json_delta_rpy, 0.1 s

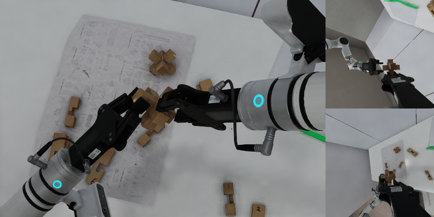R 326 11 383, 2 65 -76, -5 -76 -65, 29. L 332 67 360, 74 -54 40, 66 46 -59, 19. Camera 157 -17 949, 28 7 -96, 26 -97 0

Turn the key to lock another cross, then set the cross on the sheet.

{"right": {"position": {"x": 4.9, "y": 11.8, "z": -2.1}, "rotation": {"roll": -0.3, "pitch": -3.4, "yaw": 0.7}, "grip": 0.48}, "left": {"position": {"x": -1.1, "y": 11.0, "z": 0.0}, "rotation": {"roll": -0.5, "pitch": -0.4, "yaw": 3.2}, "grip": 0.00}}
